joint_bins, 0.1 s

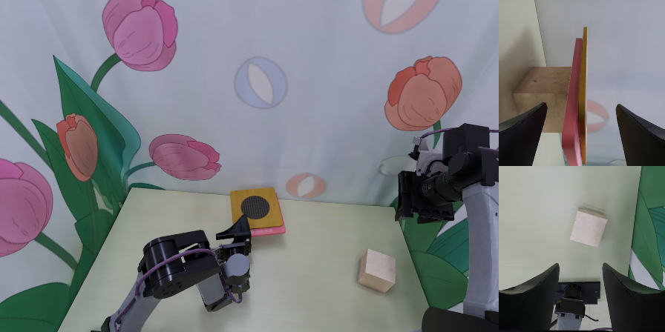R joints -12 87 110 -88 -5 -9, 272 -360 304, 44 0 -90, -4 -100 -1, 49. L joints -58 126 39 86 -72 -89, 344 43 93, 97 24 0, 1 -2 100, 78. Camera -103 -6 815, 70 5 -71, 8 -100 1

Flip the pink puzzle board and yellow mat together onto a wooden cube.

128 128 128 128 128 128 146 127 129 130 127 128 128 228
